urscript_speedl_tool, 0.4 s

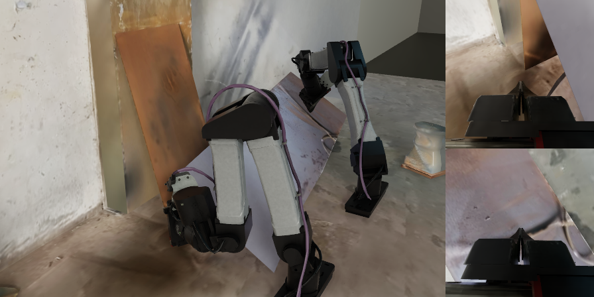R 338 543 1678, 36 74 57, 52 35 -78, 0. L -126 586 920, -46 19 87, 88 -1 47, 0. Camera 631, -1 39 92, 100 1 0

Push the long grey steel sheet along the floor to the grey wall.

speedl(in_tool([-0.038, 0.062, -0.072, 0.10, -0.17, -0.49]), a=5) # right
rq_move(255) # right
speedl(in_tool([0.000, 0.003, 0.003, 0.03, -0.01, -0.01]), a=5) # left
rq_move(255) # left
